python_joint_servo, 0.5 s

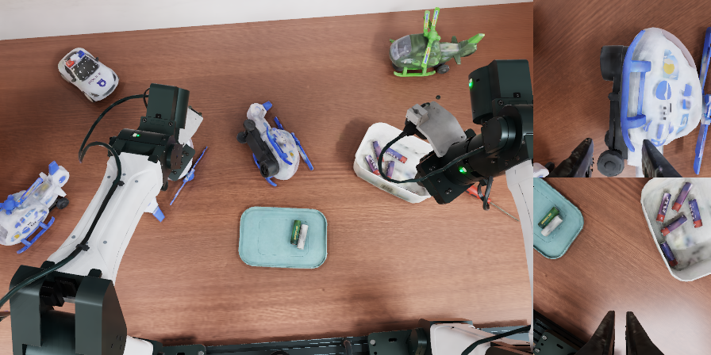R joints -4 83 88 -87 -13 -34, 260 -224 252, 15 20 -97, 53 -84 -10, 6. L joints -13 96 70 -40 -19 26, 388 216 131, 42 24 -87, -47 -77 -44, 27. Camera 54 33 900, 32 -2 -95, -6 -100 0
right.servo_j([-0.070, 1.441, 1.536, -1.525, -0.227, -0.586])
right.gripper.move(0.006)
left.servo_j([-0.225, 1.683, 1.214, -0.704, -0.333, 0.446])
left.gripper.move(0.027)

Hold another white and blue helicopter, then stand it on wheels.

left.servo_j([-0.222, 1.690, 1.224, -0.700, -0.319, 0.458])
left.gripper.move(0.029)
